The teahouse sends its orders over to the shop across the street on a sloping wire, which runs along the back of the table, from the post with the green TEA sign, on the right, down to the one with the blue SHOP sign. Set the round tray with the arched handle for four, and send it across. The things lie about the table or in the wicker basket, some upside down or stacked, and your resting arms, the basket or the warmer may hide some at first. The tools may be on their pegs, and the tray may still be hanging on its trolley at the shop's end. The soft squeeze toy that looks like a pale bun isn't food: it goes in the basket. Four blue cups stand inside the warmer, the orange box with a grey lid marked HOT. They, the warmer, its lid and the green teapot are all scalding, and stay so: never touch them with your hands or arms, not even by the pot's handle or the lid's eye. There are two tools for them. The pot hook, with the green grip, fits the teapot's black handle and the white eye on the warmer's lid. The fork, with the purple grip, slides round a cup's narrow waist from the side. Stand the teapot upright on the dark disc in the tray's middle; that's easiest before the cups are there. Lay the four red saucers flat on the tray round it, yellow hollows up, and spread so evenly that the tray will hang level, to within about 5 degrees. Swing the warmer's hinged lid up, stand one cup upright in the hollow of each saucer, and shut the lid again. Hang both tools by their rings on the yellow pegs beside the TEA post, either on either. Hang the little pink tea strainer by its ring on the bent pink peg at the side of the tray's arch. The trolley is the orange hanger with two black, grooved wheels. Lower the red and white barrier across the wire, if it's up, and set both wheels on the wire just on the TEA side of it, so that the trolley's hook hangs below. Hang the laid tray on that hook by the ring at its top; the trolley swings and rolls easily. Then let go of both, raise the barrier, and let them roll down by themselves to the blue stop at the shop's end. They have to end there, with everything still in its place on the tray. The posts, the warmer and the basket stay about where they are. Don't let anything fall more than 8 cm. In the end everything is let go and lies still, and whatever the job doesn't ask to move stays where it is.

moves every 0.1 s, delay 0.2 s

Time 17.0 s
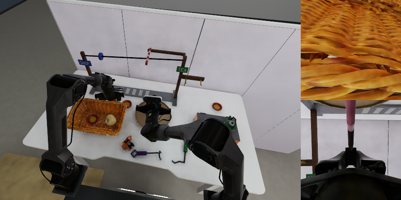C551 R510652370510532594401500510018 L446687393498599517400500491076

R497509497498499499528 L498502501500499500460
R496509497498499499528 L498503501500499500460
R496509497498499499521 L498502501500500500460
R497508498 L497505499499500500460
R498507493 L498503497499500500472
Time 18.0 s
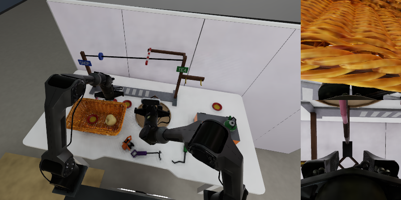C551 R508651364508534594400499508044 L446681393500598522400502491000

R500489482494496511500 L515459496512504495500
R499491484493495513505 L519459496514504494500
R498492486492495514505 L520459495515505494500
R498492488492495514500 L520461495515504493500
R499491490492494515500 L520459496516504493500
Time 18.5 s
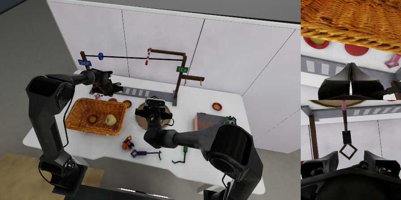C551 R507645358496540592401483504048 L451665392507592539401509496000

R501491489491494517500 L520458496517504492500
R501492491492495515500 L518462496515504493500
R500490490492494515505 L518461496515504492500
R499489489492493516505 L519459496516504492500
R499490489493493514500 L517464496515504493500
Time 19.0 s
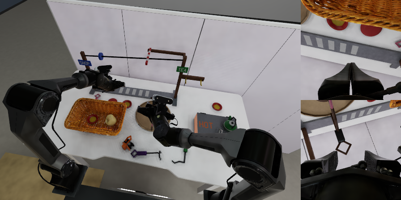C551 R507640354482546587408462501052 L457649391517580557402518503000

R498489488492493515500 L518462496516504493500
R498488487492493515500 L518460495517505492500
R499490489492494513500 L516464496515504492500
R499488488492493514506 L516462496516504492500
R499487486491492515506 L517460495517504491500
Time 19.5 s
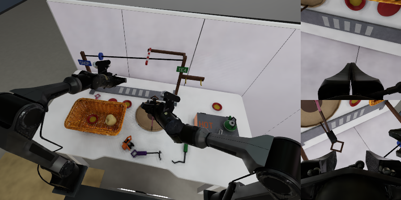C551 R507634351466548581418443499054 L463635390527565571404526513000

R499489487492493514500 L516465495515504493500
R498487486492493514500 L516462495515504492500
R498486484491492515500 L516459495516504491500
R498488485492493513500 L514464495514503492500
R498485483491492514506 L516460494516504490500
